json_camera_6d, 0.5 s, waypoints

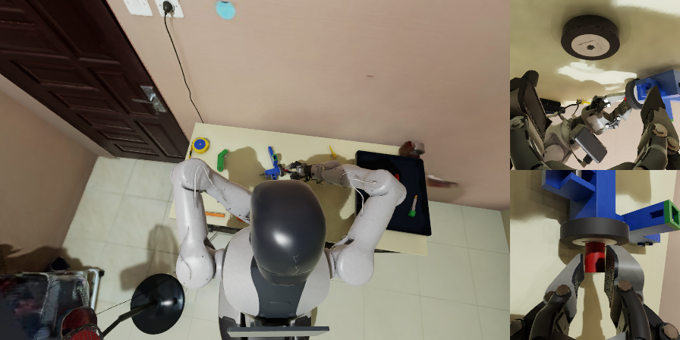R 170 -2 1259, -83 -4 56, -19 -91 -36, 20. L 98 163 1158, 35 -2 94, -74 -62 27, 94. Camera 1227, -1 -34 -94
{"right": {"position": [0.170, -0.002, 1.259], "rotation": [-0.525, 0.403, -0.749, -0.191, -0.914, -0.358], "gripper": 0.020}, "left": {"position": [0.098, 0.163, 1.158], "rotation": [-0.578, 0.783, 0.230, -0.736, -0.622, 0.266], "gripper": 0.094}}

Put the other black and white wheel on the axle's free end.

{"right": {"position": [0.170, -0.001, 1.259], "rotation": [-0.533, 0.413, -0.739, -0.192, -0.909, -0.369], "gripper": 0.000}, "left": {"position": [0.102, 0.165, 1.159], "rotation": [-0.592, 0.767, 0.247, -0.726, -0.641, 0.249], "gripper": 0.094}}
